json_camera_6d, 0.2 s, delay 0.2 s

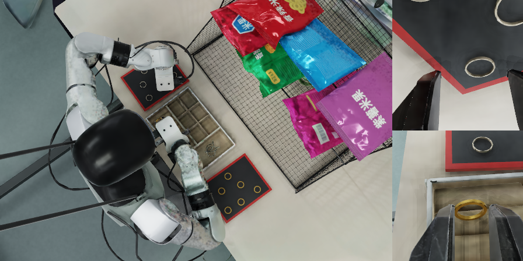R -99 -21 1210, -48 -60 64, 83 -55 11, 18. L -97 -210 1260, -5 -17 98, -99 10 -4, 37. Camera 1220, 0 -19 -98
{"right": {"position": [-0.099, -0.021, 1.210], "rotation": [-0.281, -0.585, -0.761, 0.830, -0.547, 0.114], "gripper": 0.018}, "left": {"position": [-0.097, -0.210, 1.260], "rotation": [0.091, 0.980, 0.179, -0.994, 0.099, -0.036], "gripper": 0.037}}

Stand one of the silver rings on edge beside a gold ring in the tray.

{"right": {"position": [-0.101, -0.022, 1.219], "rotation": [-0.277, -0.581, -0.766, 0.827, -0.550, 0.118], "gripper": 0.013}, "left": {"position": [-0.099, -0.211, 1.267], "rotation": [0.093, 0.978, 0.187, -0.994, 0.102, -0.038], "gripper": 0.037}}
